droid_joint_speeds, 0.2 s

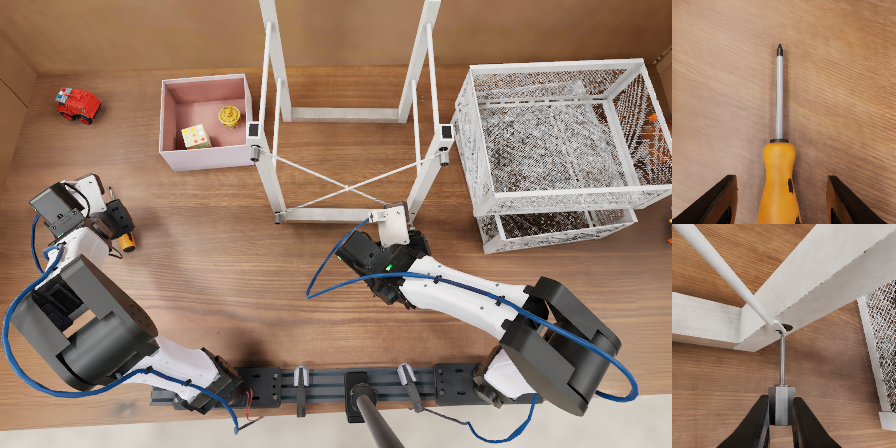R joints 50 94 47 -31 50 35, 282 -114 77, 66 -40 -64, -3 -86 50, 13. L joints 40 103 56 -8 9 13, 342 507 55, 53 24 -81, 42 -91 0, 44. Camera 19 47 893, 33 -1 -94, -2 -100 0

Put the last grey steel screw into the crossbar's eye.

[0.00, 0.00, 0.00, -0.01, 0.00, -0.01, 1.00, 0.00, 0.00, 0.00, 0.00, 0.00, 0.00, 0.53]
